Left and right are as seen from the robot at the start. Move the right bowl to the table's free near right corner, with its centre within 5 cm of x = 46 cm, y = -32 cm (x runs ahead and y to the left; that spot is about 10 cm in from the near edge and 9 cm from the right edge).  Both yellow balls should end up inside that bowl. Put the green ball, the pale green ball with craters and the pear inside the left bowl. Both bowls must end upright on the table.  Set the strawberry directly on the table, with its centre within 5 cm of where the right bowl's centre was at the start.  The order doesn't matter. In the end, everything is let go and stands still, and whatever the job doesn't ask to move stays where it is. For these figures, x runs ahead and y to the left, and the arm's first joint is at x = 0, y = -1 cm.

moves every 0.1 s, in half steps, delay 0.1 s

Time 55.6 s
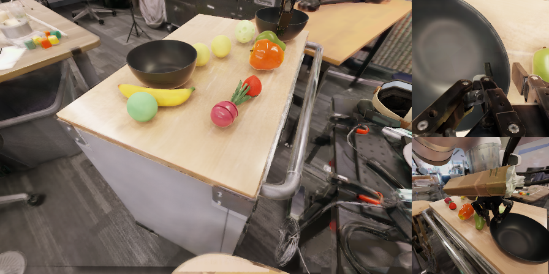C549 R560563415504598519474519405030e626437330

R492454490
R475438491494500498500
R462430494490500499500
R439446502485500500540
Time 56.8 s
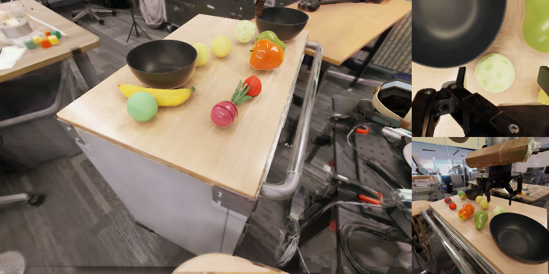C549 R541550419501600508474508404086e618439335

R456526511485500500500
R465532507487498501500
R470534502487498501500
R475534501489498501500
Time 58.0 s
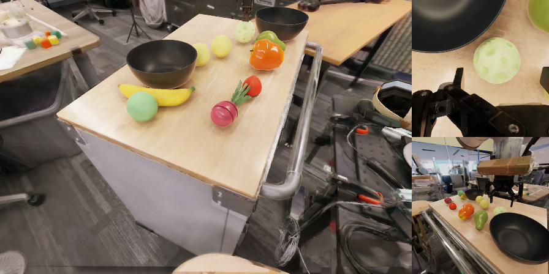C549 R534556421501600503474503404088e611444341

R485514500494500500500
R487514501494500500500
R492512500
R496506501
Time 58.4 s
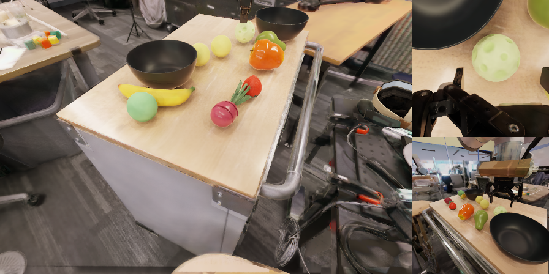C549 R532557421500600501474501403088e609444342

hold
R502496501
R504494499
R505496497
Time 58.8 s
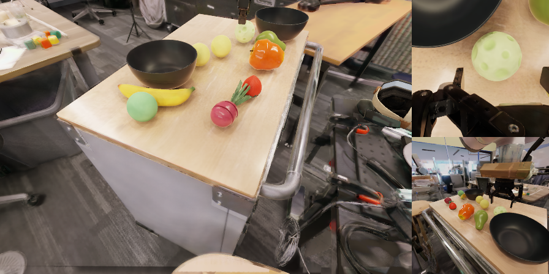C549 R532558422500600500474500403088e608445343

R503498497
R503498497
R503498497
R503498497
R503498497
R503498497
R503498497
R503498497
R503498497
R503498497
R505500497
R505500497
hold
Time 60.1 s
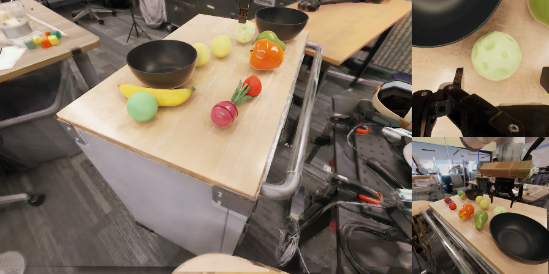C549 R532557421500600500474500403088e609445343

hold
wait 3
R499506502500496500500
R501512502
R501518502500492500500
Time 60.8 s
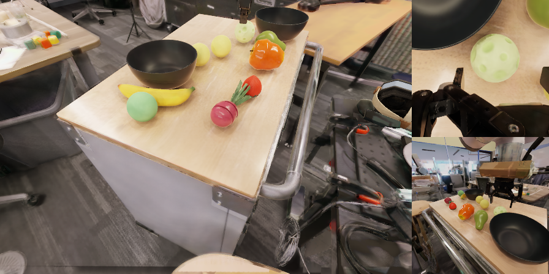C549 R532557421500600499474500403088e609445342

R501522502502490501500
R500526506502490501500
R498526508502490501500
R497528510503490503500
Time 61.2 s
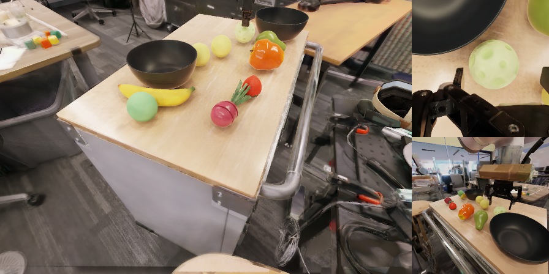C549 R534559420501600499478499402088e609445342

R495530511503490503500
R492532512503492503500
R492532512
R490532514
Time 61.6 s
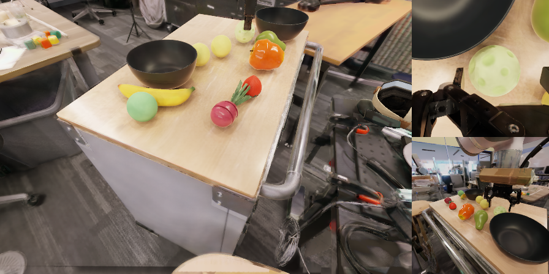C549 R535562420501600499482499402088e609445343

R488532513
R488534513
R489534511
R489534511
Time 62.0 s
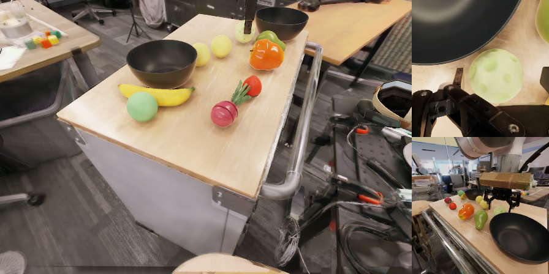C549 R535565420501600499482499402088e608446343

R489534511
R488530513
R488524513
R486520513
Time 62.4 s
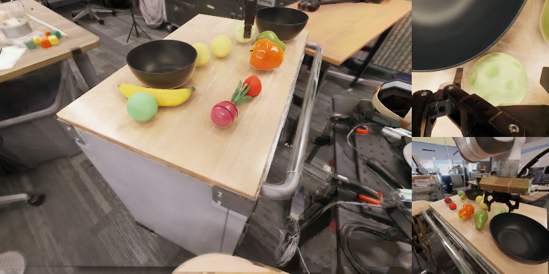C549 R535568420501600499482499402088e607446344

R486514513501500502460
R487512511501500502460
R487510511501500502460
R487508511501500502460
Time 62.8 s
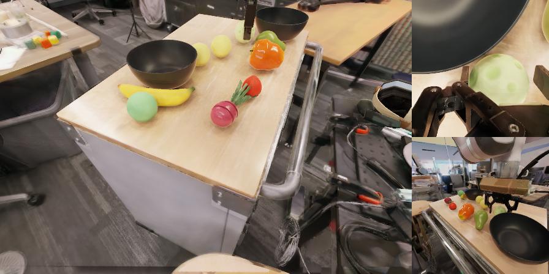C549 R535568420501600499482499402072e607446344

R487500511501500502460
R489494510501500502460
R489494510502500501460
R489494510502500501460
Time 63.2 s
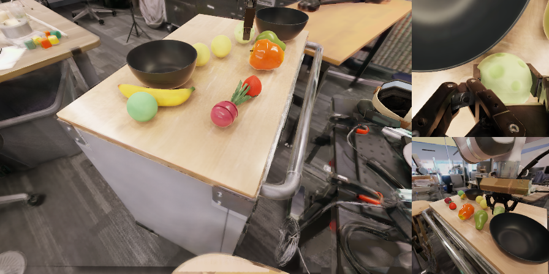C549 R535568420501600499482500402054e607446344

R489494510502500501460
R490496508
R492496508
R492496508
R494498507
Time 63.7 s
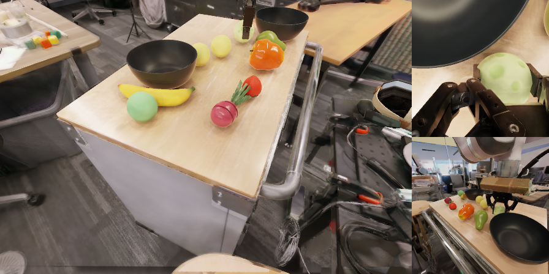C549 R534567421500600500482500402054e607446344

R497500505
R498504501
R499506502
R500506500
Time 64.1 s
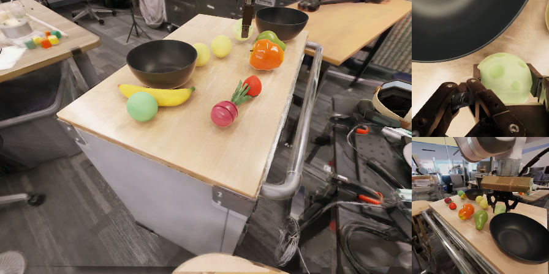C549 R534567421500600500483500402054e607447344

hold
hold
hold
hold
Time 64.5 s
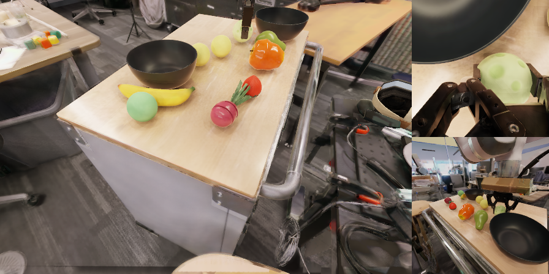C549 R534567422500600500483500402054e607447345

hold
R501474498
R499450498
R493426488
R488408476
R478408457500510500490
R471414445500522500490
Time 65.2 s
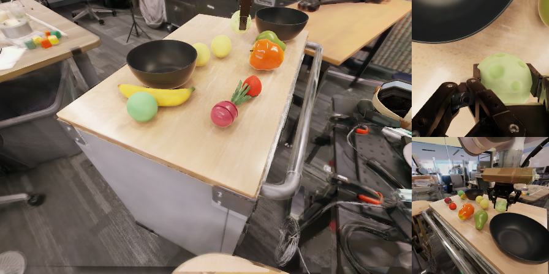C549 R531559421499600500483500402054e608446343

R464434432501530498490
R460450427499534498490
R456466424499536496490
R454476425501534496490
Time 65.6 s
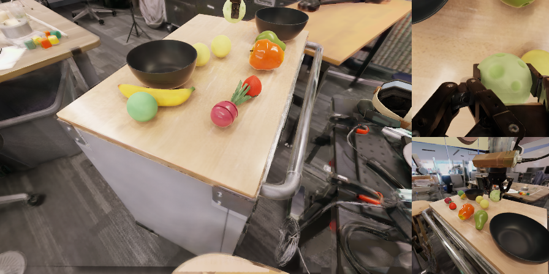C549 R522549411499600499467499405054e609443338

R453482427501534496490
R453486427501534498490
R453486427501534498490
R453488429501534498490
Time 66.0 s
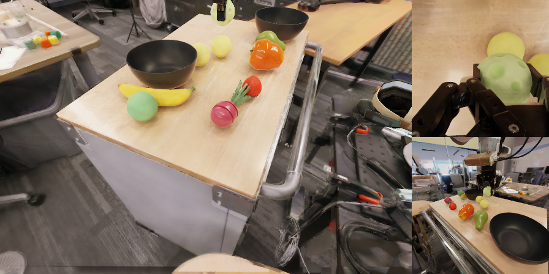C549 R514548401499600500454499411054e608443336

R451488429501534496490
R450490431501534496490
R448492432501534496490
R445496434501534496490
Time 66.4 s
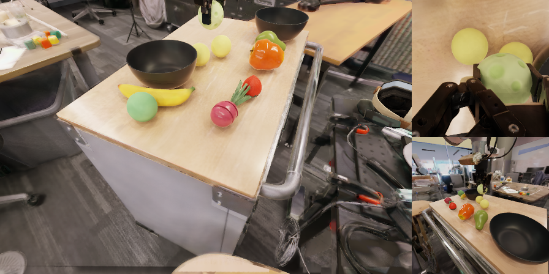C549 R506546389499600500440499420054e606443334

R445498435501534496490
R443498435501534496490
R443500435501534496490
R443502435501534496490
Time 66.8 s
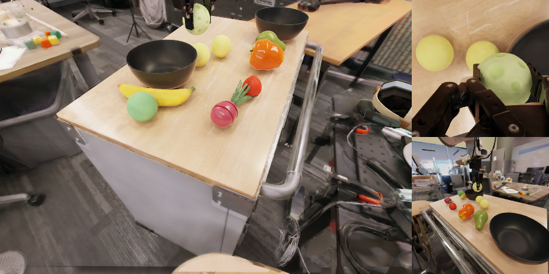C549 R497545378499600500428499431054e603444332

R442510437501536496490
R442518437501538496490
R445536442501538496490
R450548447501536496490
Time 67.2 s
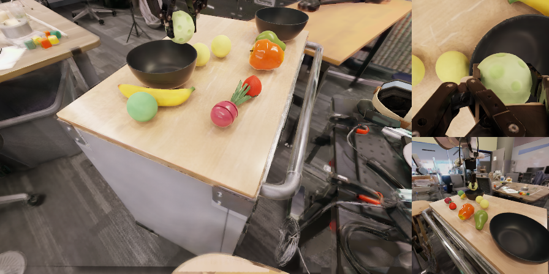C549 R488546368499600500417499444054e598447330

R465540468501526496490
R472548482501516498490
R475548491502508501490
R479550494
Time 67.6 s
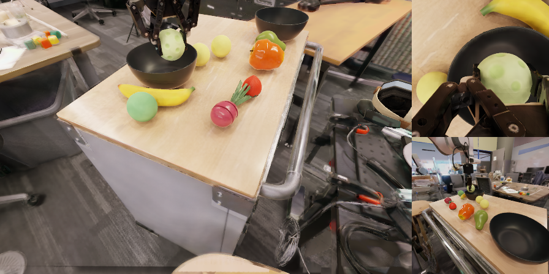C549 R483553361501600499411500455054e593450330

R483540493
R487536494
R490530497
R494526500
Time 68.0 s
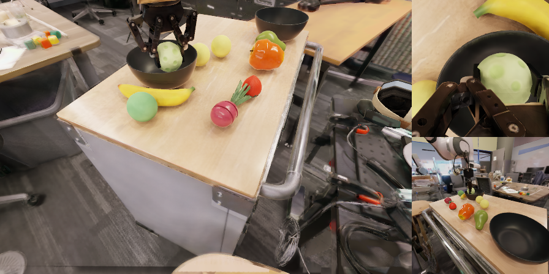C549 R481559360501600499411500455054e590452330

R495524503
R495524503
R498524501
R498524501
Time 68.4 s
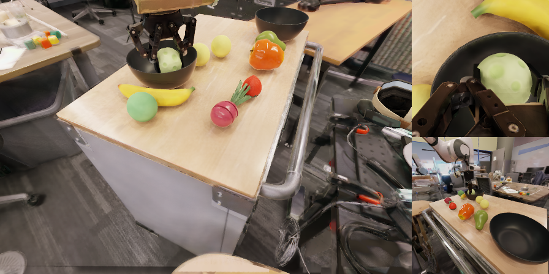C549 R481562360501600499411500455054e588453330

R498522501
R500516500
R500510500
R500506500
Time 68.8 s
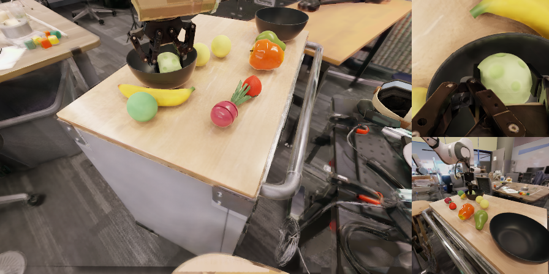C549 R480565360501600499411500455054e587454331

R502504501
R502504501
R502504501
R504504499
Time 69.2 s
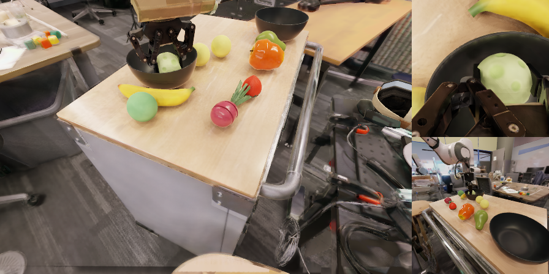C549 R480565360500600499410500456054e587454331

R504504499
R504502499
hold
hold
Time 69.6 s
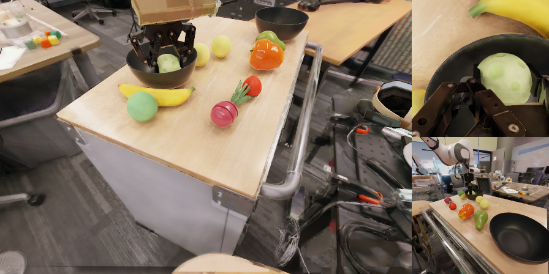C549 R480566360500600500410500456054e587454331

R502496501
R502496501
R502496501
R502496501
R502496501
R502496501
R502496501
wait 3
